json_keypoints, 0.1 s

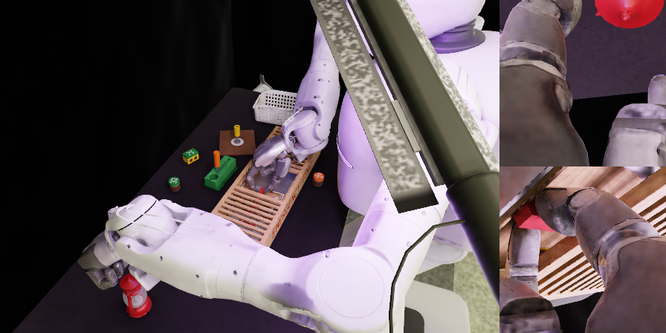R 352 53 53, -3 41 -91, -100 -7 0, 8, tips -41 -87 194, -41 -101 194, -26 -77 96, -5 -81 91, 14 -87 80. L 483 469 148, -1 -4 -100, 91 42 -3, 60, tips -49 61 200, -48 131 199, -22 72 103, -2 75 100, 16 82 88. Camera 82 756 804, 30 -69 -66, -91 -40 1
{"right": {"points": [355.8, 4.1, 163.0, 365.9, 54.0, 53.5, 338.3, 52.0, 53.5], "thumb": [-41.1, -86.9, 193.9], "index": [-41.4, -100.6, 194.3], "middle": [-25.6, -77.0, 96.2], "ring": [-5.2, -81.2, 91.4], "little": [14.0, -86.7, 80.5]}, "left": {"points": [484.3, 474.5, 267.9, 519.2, 486.3, 147.0, 447.2, 452.7, 149.0], "thumb": [-48.9, 61.2, 199.8], "index": [-48.3, 130.7, 199.0], "middle": [-21.9, 71.9, 103.0], "ring": [-2.0, 75.2, 100.1], "little": [16.1, 82.3, 87.6]}}

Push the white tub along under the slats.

{"right": {"points": [354.6, 3.7, 163.1, 369.9, 54.1, 53.6, 332.0, 51.3, 53.6], "thumb": [-43.7, -82.8, 196.1], "index": [-42.2, -102.7, 195.3]}, "left": {"points": [484.3, 474.7, 268.1, 520.1, 486.7, 147.2, 446.6, 452.4, 149.2], "thumb": [-48.7, 61.6, 199.8], "index": [-47.9, 129.8, 199.0]}}
